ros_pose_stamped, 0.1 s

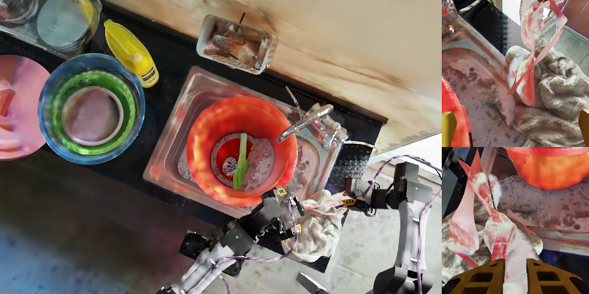R 323 -69 335, -25 69 -68, 97 18 -18, 11. L 222 75 352, 51 -57 -64, -70 -71 7, 92. Camera 141 263 1675, 13 5 -99, 40 -92 0
right_pose: {position: {x: 0.3230, y: -0.0688, z: 0.3353}, orientation: {x: -0.612, y: -0.681, z: -0.188, w: 0.354}}
right_gripper: {position: 0.0113}
left_pose: {position: {x: 0.2225, y: 0.0752, z: 0.3519}, orientation: {x: 0.844, y: -0.332, z: 0.376, w: 0.192}}
left_gripper: {position: 0.0916}

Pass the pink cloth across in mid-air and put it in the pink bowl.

right_gripper: {position: 0.0000}
left_pose: {position: {x: 0.2350, y: 0.0451, z: 0.3612}, orientation: {x: 0.778, y: -0.380, z: 0.441, w: 0.236}}
left_gripper: {position: 0.0930}
